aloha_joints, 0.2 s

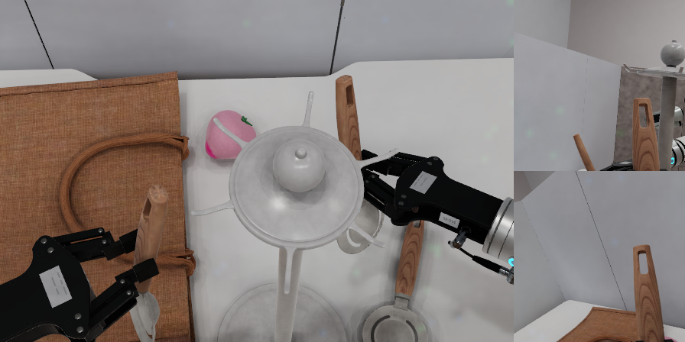R joints 19 98 -124 -65 -20 -36 73, 429 -58 188, 59 79 -18, 72 -61 -32, 20. L joints 3 -82 -72 -74 -156 71 293, 308 151 291, 41 -91 -2, -91 -41 9, 23. Camera 112 71 774, 48 -3 -88, -7 -100 0
[0.054, -1.437, -1.257, -1.294, -2.720, 1.246, 5.121, 0.37, 0.334, 1.709, -2.168, -1.128, -0.342, -0.624, 1.269, 0.33]

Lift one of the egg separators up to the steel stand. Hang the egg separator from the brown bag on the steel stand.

[0.014, -1.504, -1.266, -1.167, -2.744, 1.409, 5.213, 0.00, 0.393, 1.722, -2.122, -0.972, -0.342, -0.867, 1.171, 0.00]
